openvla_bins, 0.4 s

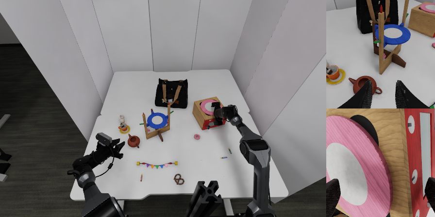R 344 38 1094, -5 9 99, 8 99 -9, 99. L -214 171 814, 47 -27 84, 86 37 -36, 26. Camera 961, -2 -68 -73

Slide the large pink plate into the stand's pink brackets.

129 138 145 128 128 128 254 128 128 128 128 128 128 68
